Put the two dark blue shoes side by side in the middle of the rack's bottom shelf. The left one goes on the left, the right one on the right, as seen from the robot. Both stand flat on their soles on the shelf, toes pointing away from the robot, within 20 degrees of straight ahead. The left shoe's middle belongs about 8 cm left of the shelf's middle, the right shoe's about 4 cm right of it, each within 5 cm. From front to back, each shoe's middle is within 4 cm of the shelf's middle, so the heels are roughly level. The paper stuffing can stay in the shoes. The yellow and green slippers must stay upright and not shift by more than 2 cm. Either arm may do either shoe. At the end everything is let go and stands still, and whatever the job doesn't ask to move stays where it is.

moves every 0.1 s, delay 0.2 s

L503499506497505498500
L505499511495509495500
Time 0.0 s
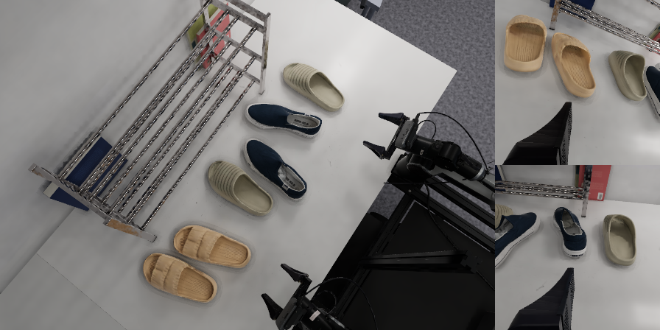C574 R603763358421536549549491587100 L524766244434541563551463578100

L507496519492514494500
L507492524491516494500
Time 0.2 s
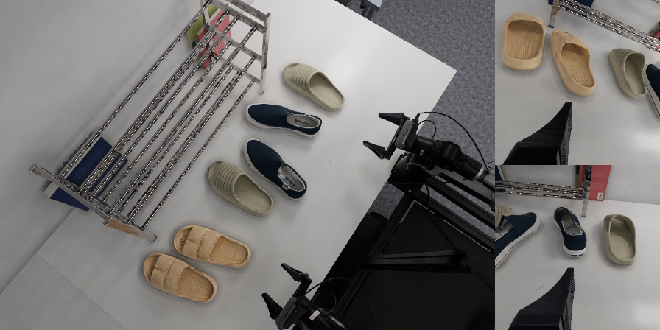C574 R603763358421536549549491587100 L525767245437544564552463577100

L508491529489517495500
L509492532488517495500
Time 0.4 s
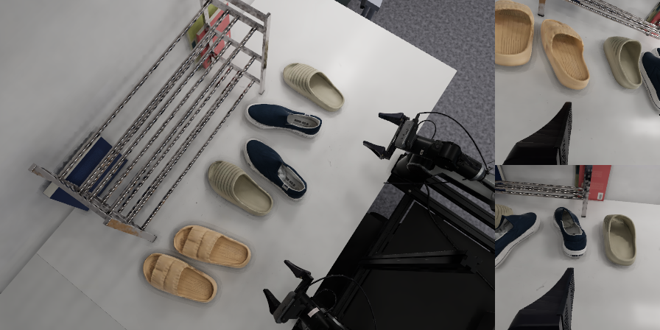C574 R603763358421536549549491587100 L526768248444550566557465574100

L510493537487516497500
L512494541487515497500
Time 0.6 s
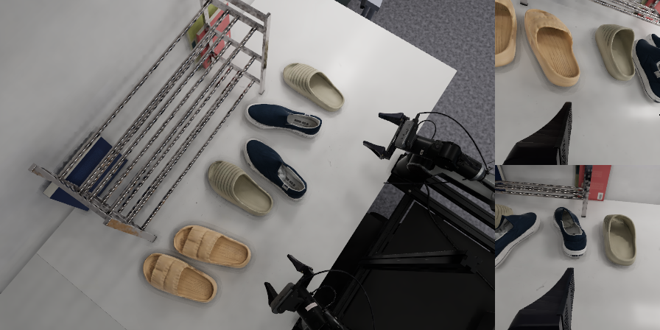C574 R603763358421536549549491587100 L528767252454557568563467570100

L507494529492509499500
L507495530493506501500
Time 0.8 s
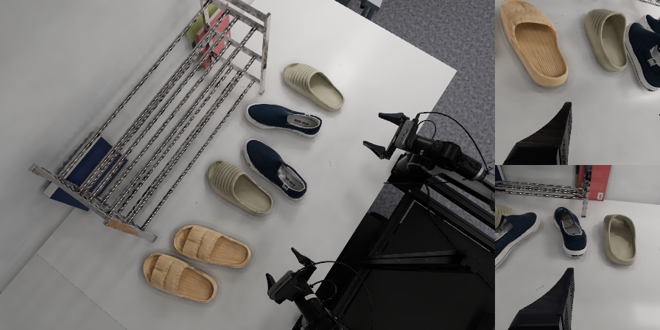C574 R603763358421536549549491587100 L530767258463564567569471566100

L510497534491506501500
L512498539490506500500
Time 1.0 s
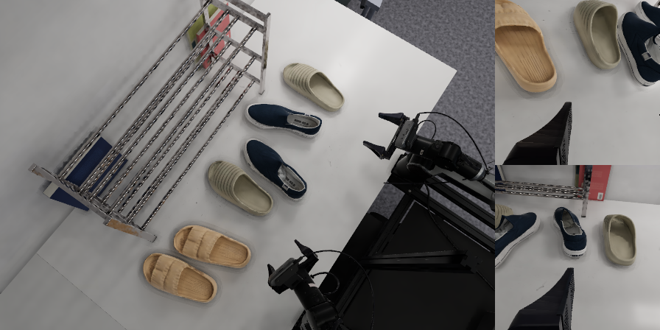C574 R603763358421536549549491587100 L532766263467568566573474563100

L512499540491504502500
L513501540491502503500
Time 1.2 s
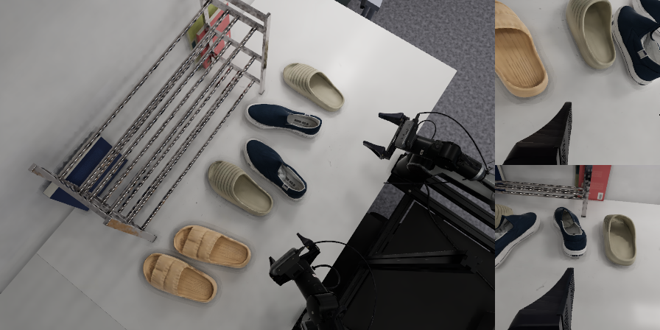C574 R603763358421536549549491587100 L533765269470571563575477562100

L513501540492501504500
L508500527495500503500
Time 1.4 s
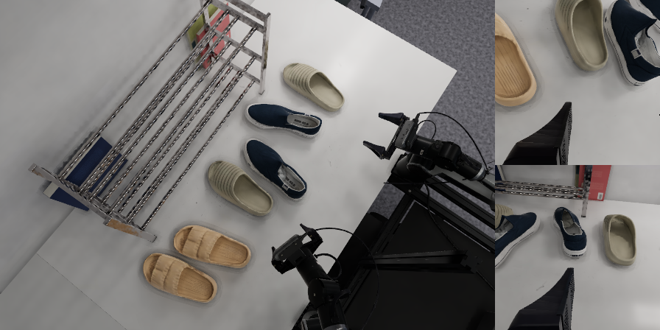C574 R603763358421536549549491587100 L536765276472574561577481560100

L508501526496498504500
L510501530497497506500
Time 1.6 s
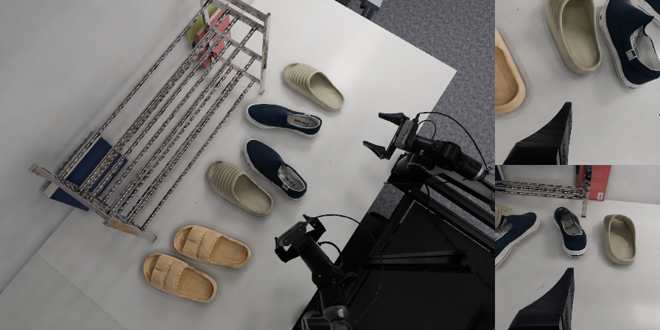C574 R603763358421536549549491587100 L538766282471577557578484560100

L512501535497496507500
L508500527498497506500
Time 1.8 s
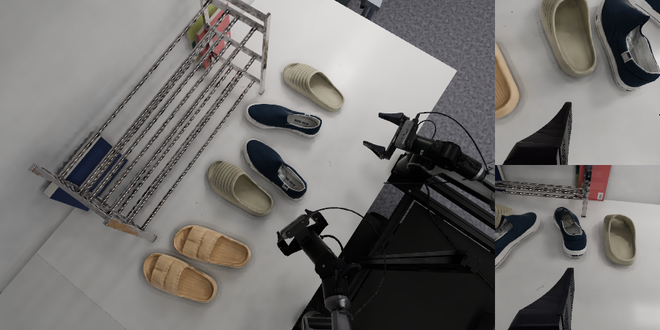C574 R603763358421536549549491587100 L540766286470577555579487561100

L506500522499496506500
L505501519500496506500
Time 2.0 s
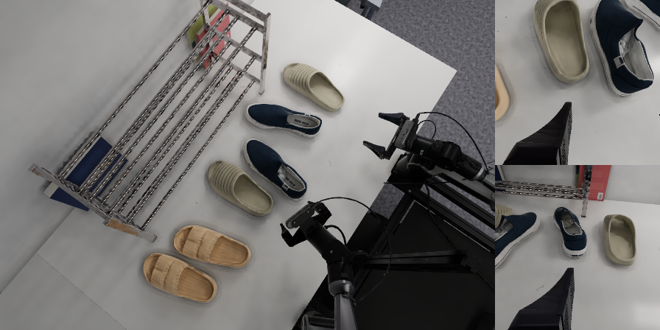C574 R603763358421536549549491587100 L542767292467577554578490562100

L505500518500496506500
L504500516500497505500
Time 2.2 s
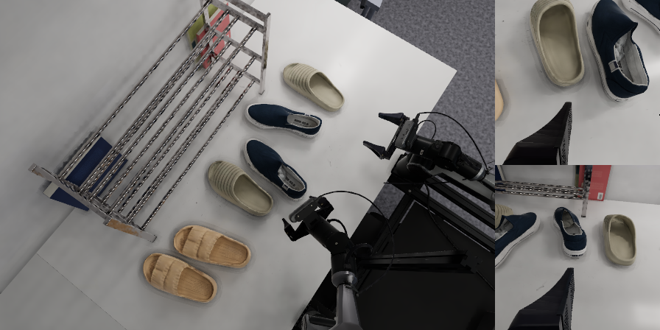C574 R603763358421536549549491587100 L544767296464577553577493563100

L503499513500497505500
L502499511500497504500
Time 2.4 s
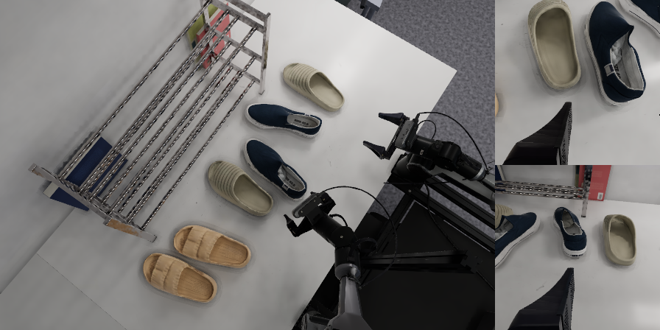C574 R603763358421536549549491587100 L545768299462576553577494564100

L502499510500498504500
L502499509500498504500
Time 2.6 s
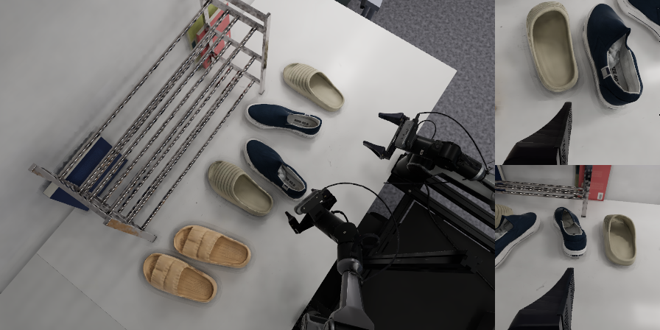C574 R603763358421536549549491587100 L545768301460575552576496565100

L502499509500498504500
L501499508500498504500
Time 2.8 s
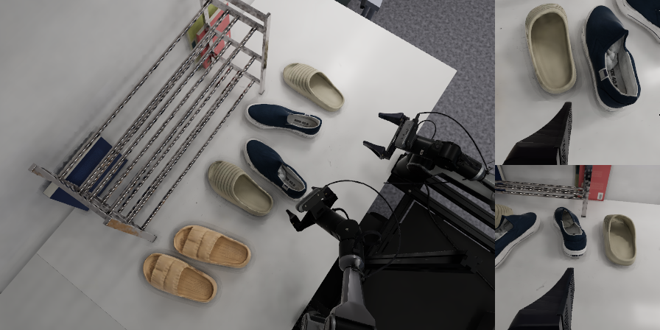C574 R603763358421536549549491587100 L546768302458575552576497565100

L500499506500498503500
L499499503
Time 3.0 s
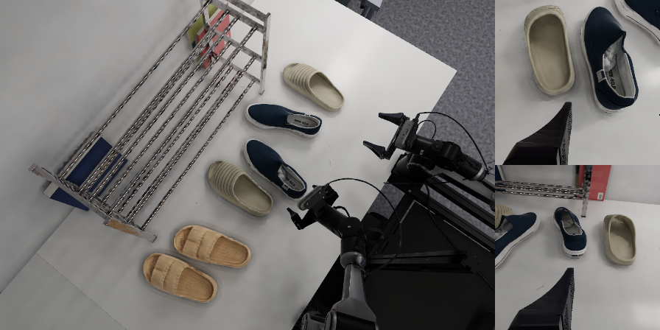C574 R603763358421536549549491587100 L547768303457574552575498566100

L499498501
L498498501
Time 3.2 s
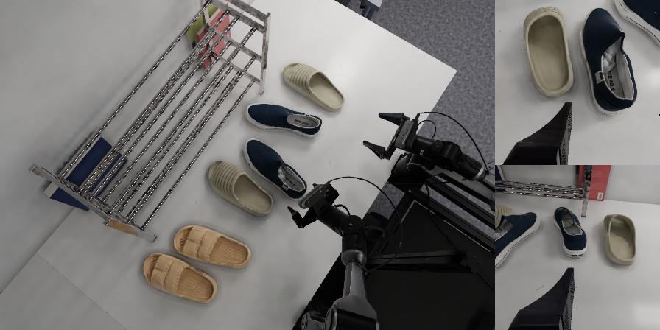C574 R603763358421536549549491587100 L547768304456574552575498566100

L498498501
L499498501
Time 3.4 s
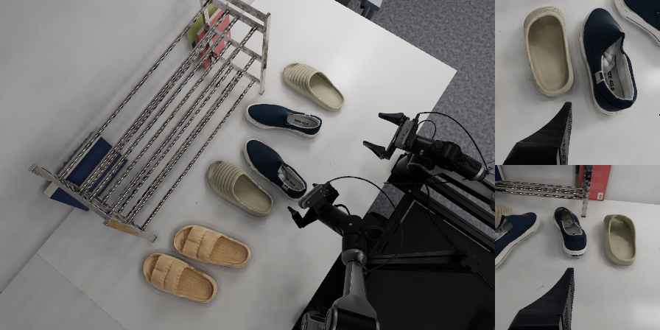C574 R603763358421536549549491587100 L547768304456574551575498566100

hold
hold
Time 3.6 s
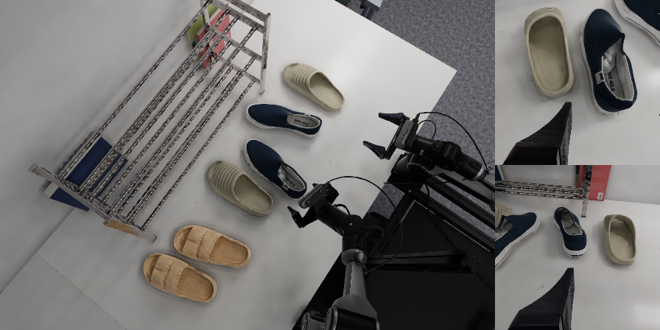C574 R603763358421536549549491587100 L547768304456573551575498567100

hold
hold
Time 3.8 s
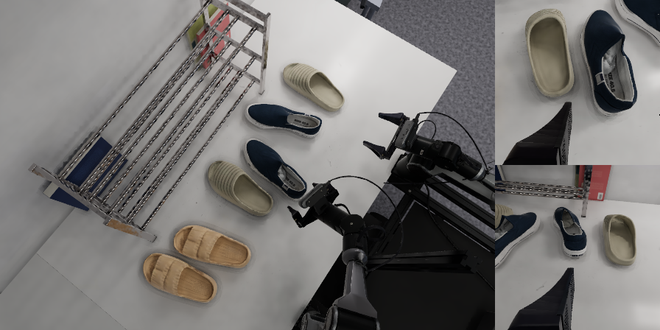C574 R603763358421536549549491587100 L547768305455573551574499567100

hold
L500511510499500499500
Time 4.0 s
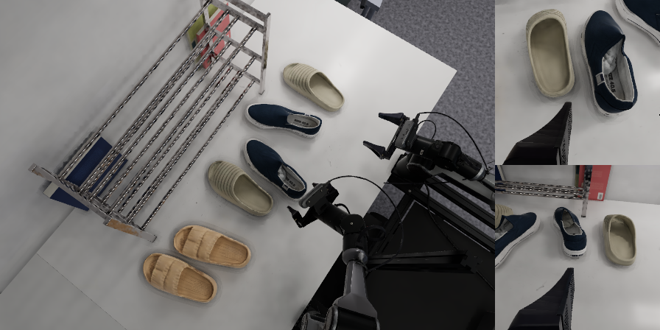C574 R603763358421536549549491587100 L547768305455573551574499567100

L500522521498500497500
L500523522498501497500
L497526522499501496500
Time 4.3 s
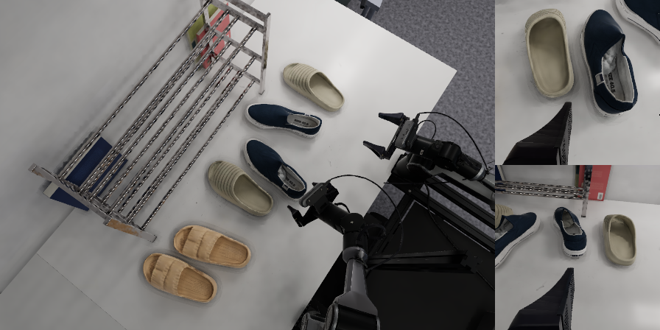C574 R603763358421536549549491587100 L547769306454573550574500567100

L495525521499501497500
L494524520
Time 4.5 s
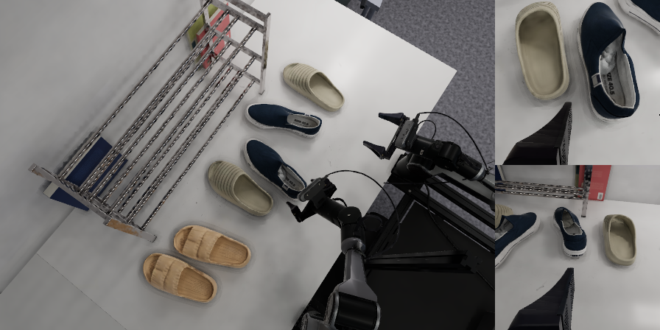C574 R603763358421536549549491587100 L547774310455575549574501567100

L496519516
L496516513
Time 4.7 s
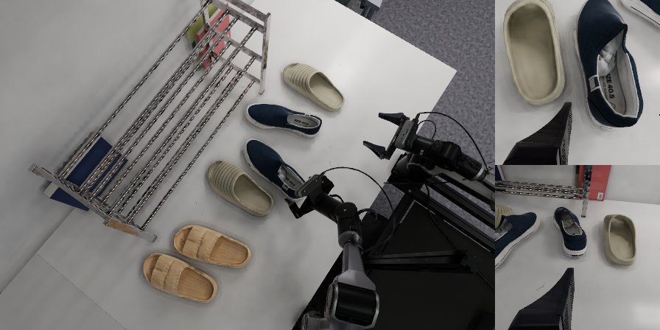C574 R603763358421536549549491587100 L546778313456576548574501567100

L496513510
L495511509
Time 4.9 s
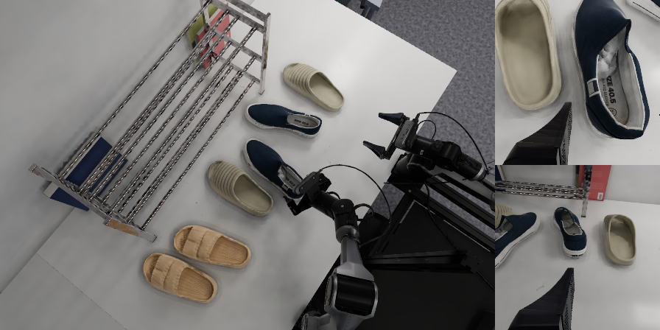C574 R603763358421536549549491587100 L545782315456576548575501567100

L496510507
L497508506
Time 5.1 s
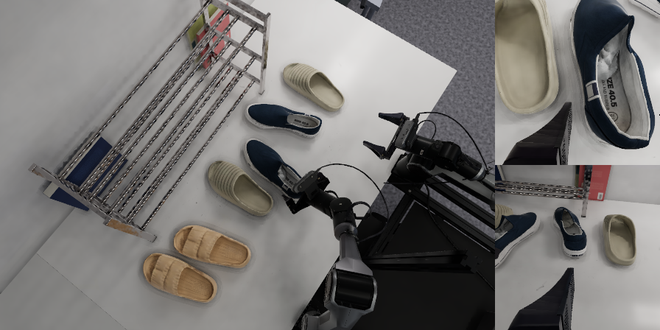C574 R603763358421536549549491587100 L544784316456576548575501567100

L497508506
L498506505
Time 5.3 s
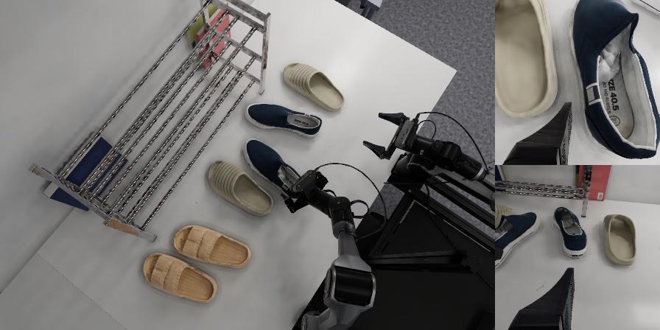C574 R603763358421536549549491587100 L543785317456576548575501567100

L498505504
L498505504
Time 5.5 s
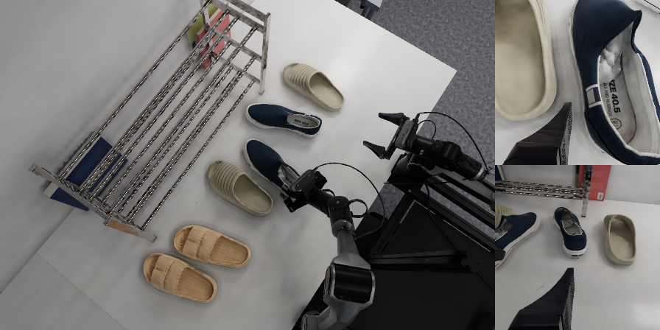C574 R603763358421536549549491587100 L543787318456576548575501567100

L498504503500500498494
L498503503500500498494
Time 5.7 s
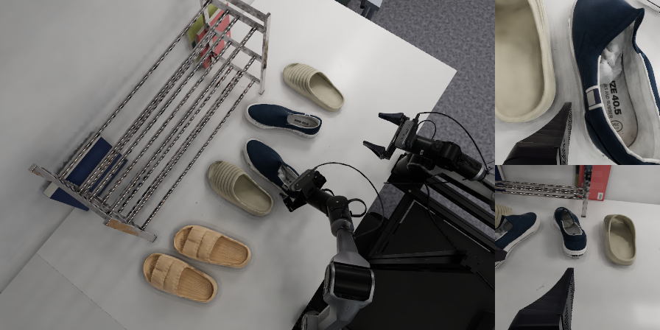C574 R603763358421536549549491587100 L543787318456576548575501566100

L499502502501500498460
L500501501501500498460
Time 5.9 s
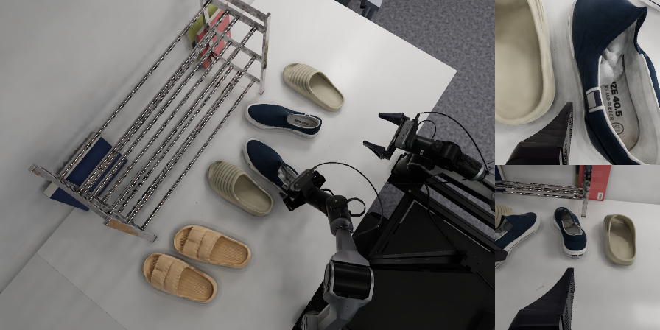C574 R603763358421536549549491587100 L542788319456576548575501567097

L500501500500500498460
L500502500500501498460
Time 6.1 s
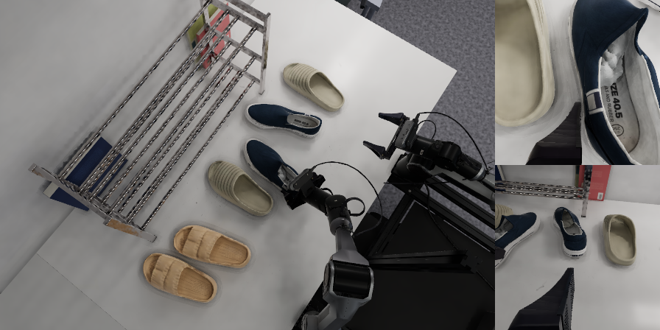C574 R603763358421536549549491587100 L542788319456576548574500567076

L501502500500501498460
L500501500500500499460
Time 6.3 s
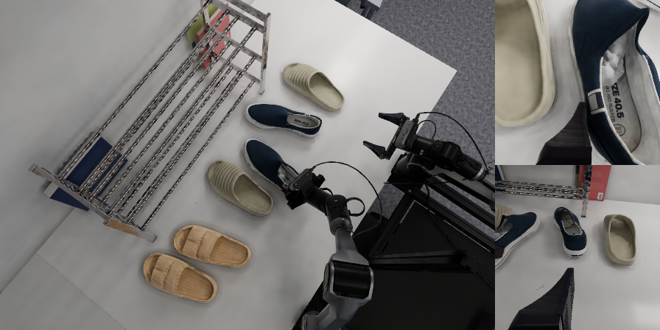C574 R603763358421536549549491587100 L542788319456576548574500567072

hold
hold
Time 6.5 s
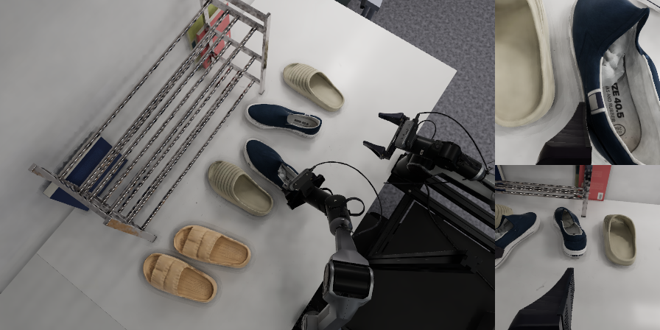C574 R603763358421536549549491587100 L542788319456576548574500567072

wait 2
L500486499
L500472499
L496453498
L492437499
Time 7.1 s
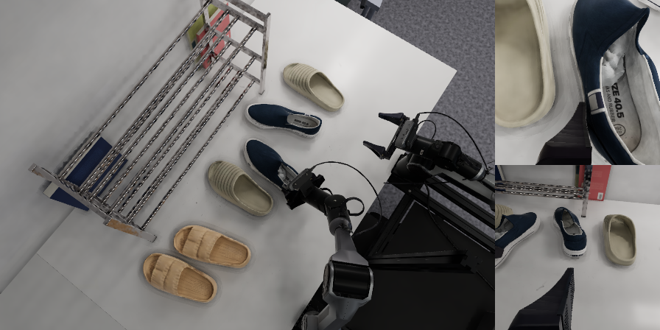C574 R603763358421536549549491587100 L542787319457577548575500566072

L480437496502497503490
L469445492501495503490
